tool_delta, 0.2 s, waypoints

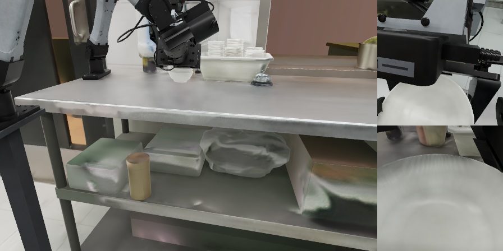R -24 86 733, 5 35 93, 100 3 -6, 71. L -35 30 726, 14 57 -81, -99 3 -15, 98. Camera 557, 0 37 93, 100 0 0

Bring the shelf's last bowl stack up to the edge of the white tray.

R494498501500498502460 L494506504497498498501
